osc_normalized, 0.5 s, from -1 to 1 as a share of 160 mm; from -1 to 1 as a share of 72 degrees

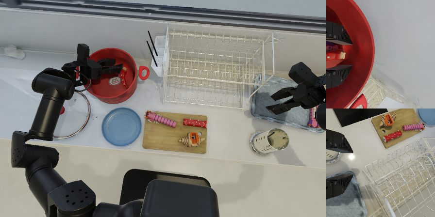R 461 -355 238, 6 33 -94, 90 -42 -9, 51. L 618 321 106, 59 -52 -61, -50 -84 24, 48. Camera 147 35 1019, 29 4 -96, 13 -99 0

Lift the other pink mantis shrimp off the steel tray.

[0.573, -0.604, -0.070, -0.246, -0.112, -0.255, 0.05, 0.000, 0.000, 0.000, 0.000, 0.000, 0.000, 0.10]
